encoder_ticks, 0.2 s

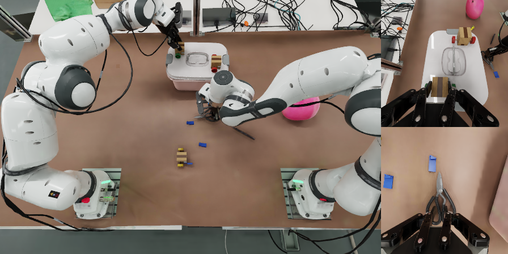R joints 30 29 19 -120 -19 148 -34, 373 -79 31, 0 0 -100, 99 12 0, 25. L joints -18 49 -13 -62 -15 119 72, 695 101 205, -1 -42 -91, -100 3 0, 44. Camera -8 36 932, 32 1 -95, -1 -100 -1
2391,2378,2263,683,1835,3730,1660,25,1844,2600,1901,1346,1876,3405,2865,44

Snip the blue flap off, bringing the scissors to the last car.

2391,2378,2263,683,1835,3730,1660,0,1843,2604,1901,1354,1876,3401,2864,4
